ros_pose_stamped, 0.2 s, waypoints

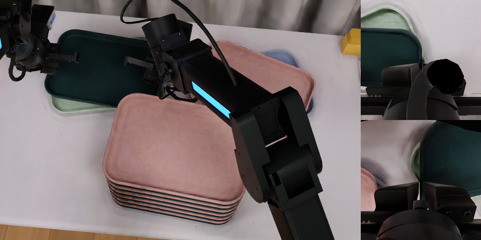R 531 16 31, 46 14 -88, 15 96 24, 6. L 547 248 32, 32 -15 -94, 16 98 -10, 6. Camera 0 1 898, 44 -2 -90, 1 -100 3
right_pose: {position: {x: 0.5313, y: 0.0156, z: 0.0314}, orientation: {x: 0.103, y: 0.963, z: 0.099, w: 0.229}}
right_gripper: {position: 0.0055}
left_pose: {position: {x: 0.5472, y: 0.2484, z: 0.0317}, orientation: {x: 0.072, y: 0.981, z: -0.064, w: 0.166}}
left_gripper: {position: 0.0062}

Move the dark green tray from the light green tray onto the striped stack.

right_pose: {position: {x: 0.5314, y: 0.0149, z: 0.0368}, orientation: {x: 0.103, y: 0.963, z: 0.099, w: 0.230}}
right_gripper: {position: 0.0000}
left_pose: {position: {x: 0.5467, y: 0.2486, z: 0.0372}, orientation: {x: 0.071, y: 0.981, z: -0.064, w: 0.166}}
left_gripper: {position: 0.0000}
